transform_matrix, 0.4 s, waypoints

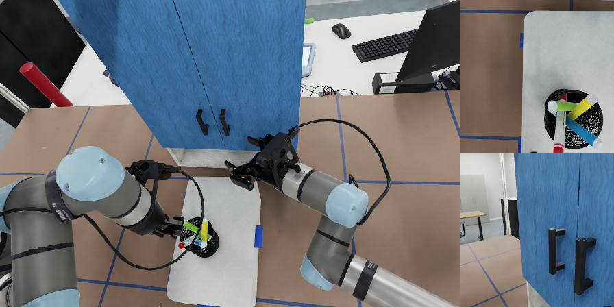R 517 -73 331, 56 79 -26, 81 -58 0, 88. L 302 77 316, 0 0 -100, -1 -100 0, 31. Camera 149 -198 923, 51 20 -84, 10 -98 -18
right matrix: 0.151 0.813 0.562 0.517 0.210 -0.582 0.785 -0.073 0.966 -0.001 -0.259 0.331; gripper: 0.088
left matrix: 1.000 -0.012 -0.002 0.302 -0.012 -1.000 -0.004 0.077 -0.002 0.004 -1.000 0.316; gripper: 0.031

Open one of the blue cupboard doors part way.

right matrix: 0.149 0.814 0.561 0.548 0.209 -0.581 0.787 -0.050 0.967 0.000 -0.257 0.331
left matrix: 1.000 -0.011 -0.002 0.303 -0.011 -1.000 -0.004 0.078 -0.002 0.004 -1.000 0.317; gripper: 0.032
